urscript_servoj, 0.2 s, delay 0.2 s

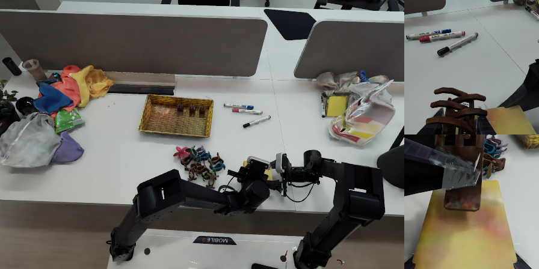R joints -9 100 46 -33 -69 -89, 286 -180 53, 15 91 -38, 99 -17 -2, 60. L joints -72 119 69 28 -55 -14, 292 -139 107, 93 -26 -28, -28 -96 -5, 19. Camera -113 45 896, 56 2 -83, 5 -100 1
servoj([-0.1585, 1.7495, 0.7963, -0.5751, -1.1975, -1.5448]) # right
rq_move(80) # right
servoj([-1.2585, 2.0733, 1.2067, 0.4816, -0.9543, -0.2381]) # left
rq_move(200) # left

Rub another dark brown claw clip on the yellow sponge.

rq_move(194) # right
servoj([-1.2617, 2.1238, 1.1794, 0.5895, -0.9694, -0.2264]) # left
rq_move(214) # left
